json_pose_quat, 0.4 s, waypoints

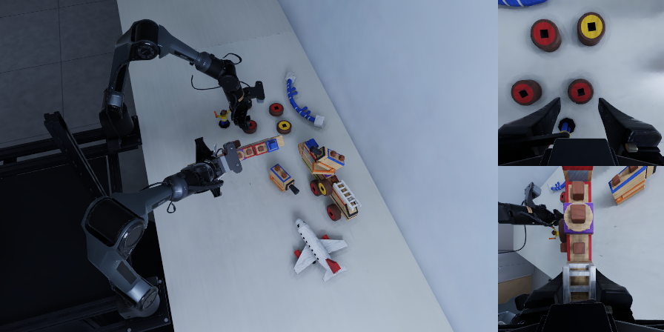R 255 5 157, 25 64 -73, 10 -76 -64, 31. L 406 227 50, 23 -4 -97, -14 -99 1, 67. Camera 180 -662 1129, 15 54 -83, 97 -26 0
{"right": {"position": [0.255, 0.005, 0.157], "rotation": [0.345, -0.929, -0.004, -0.137], "gripper": 0.031}, "left": {"position": [0.406, 0.227, 0.050], "rotation": [0.011, 0.991, -0.069, 0.117], "gripper": 0.067}}

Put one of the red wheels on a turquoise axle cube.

{"right": {"position": [0.255, 0.006, 0.155], "rotation": [0.346, -0.929, -0.001, -0.134], "gripper": 0.018}, "left": {"position": [0.412, 0.225, 0.052], "rotation": [0.008, 0.989, -0.073, 0.130]}}
